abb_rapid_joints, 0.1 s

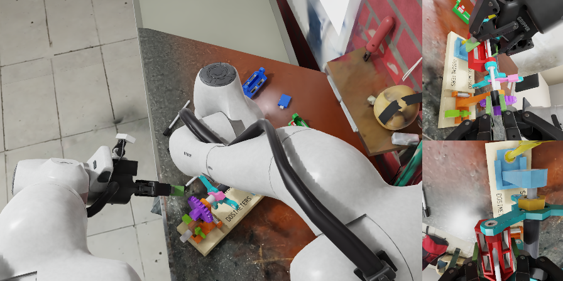R joints 33 11 -19 -123 7 133 69, 539 -83 164, -2 2 -100, -85 -53 0, 45. L joints -16 14 17 -130 -72 104 82, 480 19 196, -10 -89 -44, -51 -33 80, 13. Camera 2 62 1208, 50 -13 -86, -25 -97 0
T_ROB_R: MoveAbsJ [33.0,11.2,-18.7,-123.3,6.6,133.1,69.4], vmax, fine, tool0;
T_ROB_R: g_MoveTo 45.1;
T_ROB_L: MoveAbsJ [-16.1,13.7,17.2,-129.7,-71.5,103.6,81.7], vmax, fine, tool0;
T_ROB_L: g_MoveTo 13.4;

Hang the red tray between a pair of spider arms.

T_ROB_R: g_MoveTo 5.2;
T_ROB_L: MoveAbsJ [-16.3,14.6,16.8,-128.7,-72.1,103.6,81.5], vmax, fine, tool0;
T_ROB_L: g_MoveTo 0.0;
